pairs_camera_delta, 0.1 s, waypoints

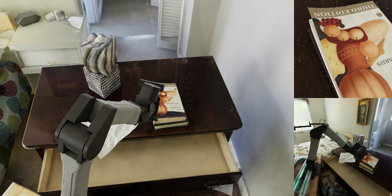R 14 70 1021, 20 -9 97, 96 22 -18, 8. Camera 860, 0 -67 -74

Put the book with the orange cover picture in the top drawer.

position x=+41 y=+10 z=-2 rotation rx=-0.9 ry=+1.5 rz=+0.7 grip=+1
